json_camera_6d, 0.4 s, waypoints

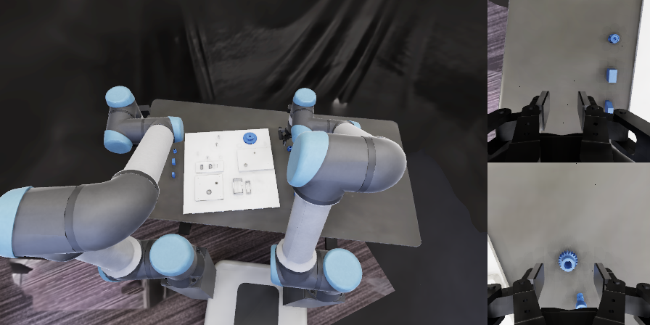R 207 -83 1224, -1 49 87, 98 16 -8, 48. L -376 -58 1097, -1 48 88, 100 -7 5, 28. Camera 1080, 1 -48 -87
{"right": {"position": [0.207, -0.083, 1.224], "rotation": [0.182, -0.856, 0.484, 0.983, 0.164, -0.079], "gripper": 0.048}, "left": {"position": [-0.376, -0.058, 1.097], "rotation": [-0.085, -0.874, 0.479, 0.996, -0.068, 0.054], "gripper": 0.028}}

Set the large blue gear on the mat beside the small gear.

{"right": {"position": [0.082, -0.127, 1.238], "rotation": [-0.015, -0.875, 0.484, 1.000, -0.007, 0.018], "gripper": 0.048}, "left": {"position": [-0.376, -0.058, 1.097], "rotation": [-0.085, -0.874, 0.479, 0.996, -0.067, 0.055], "gripper": 0.028}}
